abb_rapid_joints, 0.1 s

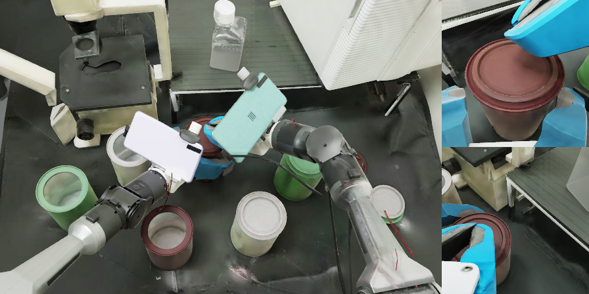R joints 5 90 -71 55 38 63, 464 -104 172, 57 55 -62, 70 -72 1, 0. L joints -36 103 -69 2 2 142, 451 -82 100, 62 -56 -54, -67 -74 0, 94. Camera 21 -6 923, 46 -13 -88, -15 -99 7
T_ROB_R: MoveAbsJ [5.3,90.1,-70.6,55.4,38.4,63.4], vmax, fine, tool0;
T_ROB_R: g_MoveTo 0.0;
T_ROB_L: MoveAbsJ [-36.0,103.4,-68.6,1.8,2.4,142.4], vmax, fine, tool0;
T_ROB_L: g_MoveTo 94.0;

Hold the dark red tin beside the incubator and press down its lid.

T_ROB_R: MoveAbsJ [5.2,90.3,-69.7,56.2,37.6,62.3], vmax, fine, tool0;
T_ROB_L: MoveAbsJ [-35.9,103.5,-69.3,2.2,2.2,142.1], vmax, fine, tool0;
T_ROB_L: g_MoveTo 81.8;
